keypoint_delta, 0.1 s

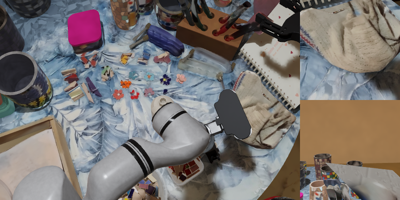R 258 543 398, -57 26 78, 80 -4 60, 62. L 158 775 166, 36 93 11, 31 0 -95, 21. Camera 797, 0 94 35, 100 0 0

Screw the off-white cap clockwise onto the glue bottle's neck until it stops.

R500500500504500503496500497 L500500501493500519506500479
